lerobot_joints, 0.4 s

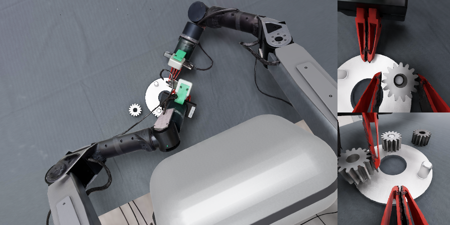R joints 11 167 -137 49 -81 -115, 399 -64 16, -54 73 -42, 80 61 2, 0. L joints 3 165 -59 79 77 -56, 335 -69 39, 46 -49 -74, -74 -68 -1, 42. Camera 201 46 900, 12 -6 -99, -44 -90 0
{"right_j1.pos": 10.7, "right_j2.pos": 166.9, "right_j3.pos": -136.9, "right_j4.pos": 49.3, "right_j5.pos": -81.4, "right_j6.pos": -115.1, "right_grip.pos": 0, "left_j1.pos": 2.8, "left_j2.pos": 164.5, "left_j3.pos": -58.8, "left_j4.pos": 78.8, "left_j5.pos": 76.7, "left_j6.pos": -55.6, "left_grip.pos": 43}

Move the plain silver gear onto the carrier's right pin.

{"right_j1.pos": 10.5, "right_j2.pos": 166.5, "right_j3.pos": -136.1, "right_j4.pos": 48.3, "right_j5.pos": -80.9, "right_j6.pos": -114.4, "right_grip.pos": 0, "left_j1.pos": 4.0, "left_j2.pos": 164.4, "left_j3.pos": -60.1, "left_j4.pos": 78.5, "left_j5.pos": 76.6, "left_j6.pos": -55.7, "left_grip.pos": 29}
